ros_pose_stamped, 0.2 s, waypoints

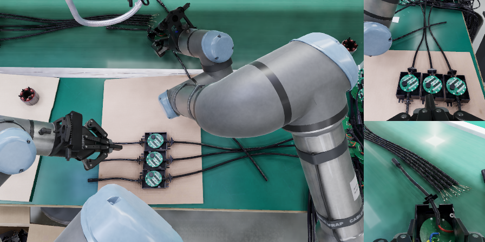R 711 100 16, 52 56 -64, 73 -68 0, 52. L 311 185 120, 7 -76 -64, -100 -9 0, 0. Camera 78 -7 973, 34 3 -94, 2 -100 -2
right_pose: {position: {x: 0.7108, y: 0.0997, z: 0.0158}, orientation: {x: -0.831, y: -0.363, z: -0.387, w: 0.169}}
right_gripper: {position: 0.0524}
left_pose: {position: {x: 0.3109, y: 0.1847, z: 0.1203}, orientation: {x: 0.670, y: -0.610, z: 0.313, w: 0.284}}
left_gripper: {position: 0.0003}

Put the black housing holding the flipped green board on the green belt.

right_pose: {position: {x: 0.7111, y: 0.0973, z: 0.0003}, orientation: {x: -0.831, y: -0.362, z: -0.387, w: 0.170}}
right_gripper: {position: 0.0125}
left_pose: {position: {x: 0.3108, y: 0.1845, z: 0.1202}, orientation: {x: 0.670, y: -0.610, z: 0.313, w: 0.284}}
left_gripper: {position: 0.0000}
